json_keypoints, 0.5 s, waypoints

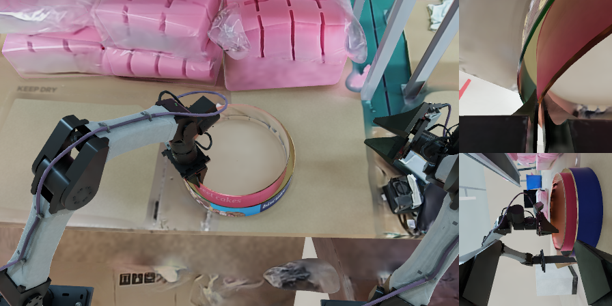R 420 -383 171, 58 82 -5, -2 -4 -100, 87. L 316 47 69, -2 0 -100, 63 -78 -1, 3. Camera -86 -83 987, 47 5 -88, 5 -100 -3
{"right": {"points": [351.0, -481.0, 176.7, 421.6, -381.1, 224.7, 419.0, -385.2, 117.8]}, "left": {"points": [318.0, 47.1, 188.6, 323.1, 37.8, 68.5, 308.6, 55.7, 68.7]}}

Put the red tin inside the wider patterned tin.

{"left": {"points": [317.8, 46.8, 181.2, 318.8, 39.4, 61.0, 306.1, 55.2, 61.6]}}
